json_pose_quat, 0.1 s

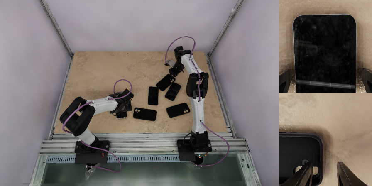R 515 -238 29, 10 9 -99, 70 -72 0, 29. L 253 147 14, 34 5 -94, 13 -99 0, 88. Camera -172 34 970, 49 -1 -87, -1 -100 1
{"right": {"position": [0.515, -0.238, 0.029], "rotation": [0.026, -0.925, -0.375, -0.062], "gripper": 0.029}, "left": {"position": [0.253, 0.147, 0.014], "rotation": [0.014, -0.983, -0.066, -0.172], "gripper": 0.088}}

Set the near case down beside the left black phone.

{"right": {"position": [0.512, -0.237, 0.017], "rotation": [0.025, -0.929, -0.367, -0.051], "gripper": 0.030}, "left": {"position": [0.260, 0.148, 0.016], "rotation": [0.018, -0.980, -0.070, -0.184]}}
